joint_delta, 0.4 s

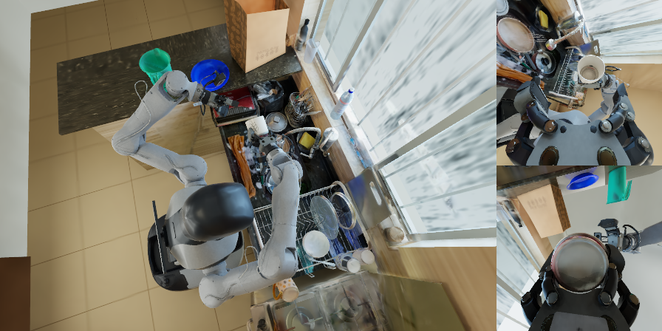R joints 47 -95 -17 -71 -127 28 -17, 319 314 456, -17 96 -23, -97 -12 19, 78. L joints 10 56 -47 -112 -91 29 -64, 244 414 494, 80 -40 -44, 28 -38 88, 120. Camera 148 -138 1361, 9 32 -94, 96 -28 0

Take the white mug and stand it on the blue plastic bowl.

R500500500500500500500460 L530458464513490496487501
